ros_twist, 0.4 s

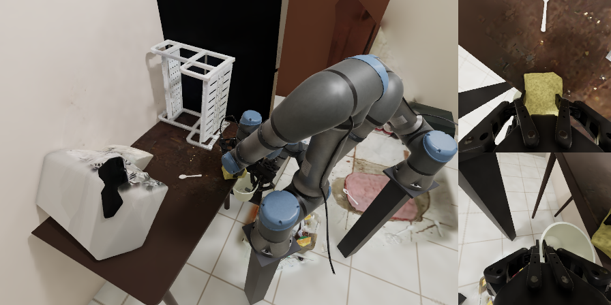R 253 293 -66, -15 57 -81, 83 51 21, 9. L 341 359 17, 5 20 -98, 98 -22 0, 61. Camera -300 661 905, 62 -27 -73, -39 -92 1

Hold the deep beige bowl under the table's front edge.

right_twist: {linear: {x: 0.000, y: 0.000, z: 0.000}, angular: {x: 0.00, y: 0.00, z: 0.00}}
right_gripper: {position: 0.000}
left_twist: {linear: {x: -0.002, y: -0.007, z: 0.031}, angular: {x: 0.00, y: 0.00, z: 0.00}}
left_gripper: {position: 0.022}
